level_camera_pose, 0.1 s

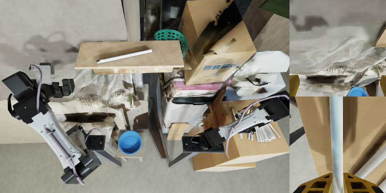R 608 1060 297, 1 100 -1, 100 -1 3, 9. L -369 584 375, 0 57 82, 100 -1 1, 94. Camera 1461, 0 89 46, 100 1 0
R652765324501600499600499503009 L408646344500557582600499501094

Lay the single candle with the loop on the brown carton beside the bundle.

R650770324498600499600502504004
